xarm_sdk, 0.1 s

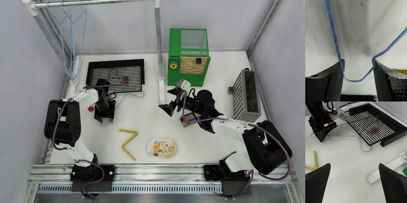R 298 -37 190, 48 87 -7, 87 -49 -1, 84. L 270 273 23, 8 3 -100, 0 -100 -3, 51. Camera -174 -13 980, 50 4 -87, 0 -100 -4
right.set_servo_cartesian([298.0, -37.5, 189.9, -173.6, -86.2, 54.5])
right.set_gripper_position(810)
left.set_servo_cartesian([269.6, 273.2, 23.3, -178.1, -4.6, -0.3])
left.set_gripper_position(494)

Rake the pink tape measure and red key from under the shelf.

right.set_gripper_position(814)
left.set_servo_cartesian([276.2, 271.3, 23.0, -178.5, -5.1, -6.0])
left.set_gripper_position(102)
